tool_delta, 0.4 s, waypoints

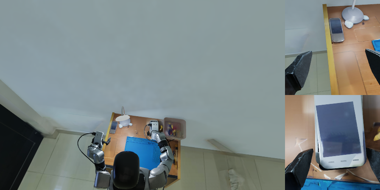R 116 1218 478, 2 87 48, 100 0 -5, 81. L -255 1126 405, 23 61 76, 97 -3 -26, 82. Camera 1241, 2 82 57, 100 -2 0

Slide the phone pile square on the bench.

R500499501500501500501 L500500500
